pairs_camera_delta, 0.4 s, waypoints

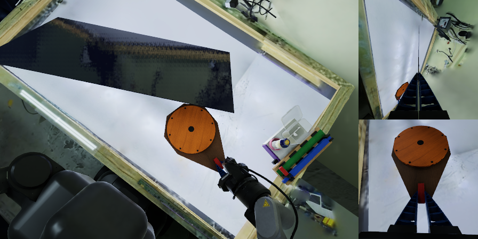R 161 180 895, -42 -33 85, 79 -60 15, 16. L -580 -181 684, 49 -48 73, 16 -77 -62, 2. Camera 927, 4 -20 -98

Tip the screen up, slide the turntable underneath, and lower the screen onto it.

R: position x=-21 y=-19 z=+1 rotation rx=+0.1 ry=-0.1 rz=-0.4 grip=-16 | L: position x=-2 y=-3 z=-4 rotation rx=+0.8 ry=-0.1 rz=-0.4 grip=-2
